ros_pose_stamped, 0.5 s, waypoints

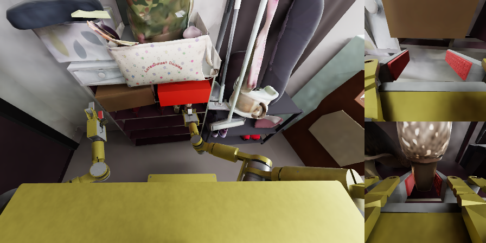R 673 -48 -135, 93 8 -35, 9 -100 1, 35. L 514 477 64, 94 35 7, 7 1 -100, 73. Base. Camera 63 -2 596, 56 0 -83, -1 -100 0
right_pose: {position: {x: 0.6732, y: -0.0479, z: -0.1346}, orientation: {x: -0.820, y: -0.040, z: -0.571, w: 0.024}}
right_gripper: {position: 0.0347}
left_pose: {position: {x: 0.5139, y: 0.4765, z: 0.0638}, orientation: {x: -0.563, y: 0.385, z: -0.423, w: 0.596}}
left_gripper: {position: 0.0726}
base: {forward: 0.0000, left: 0.0000, turn_left: 0.000}

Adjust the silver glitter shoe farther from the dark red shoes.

right_pose: {position: {x: 0.6732, y: -0.0479, z: -0.1346}, orientation: {x: -0.819, y: -0.040, z: -0.571, w: 0.024}}
right_gripper: {position: 0.0000}
left_pose: {position: {x: 0.4941, y: 0.4768, z: 0.0638}, orientation: {x: -0.563, y: 0.384, z: -0.424, w: 0.597}}
left_gripper: {position: 0.0724}
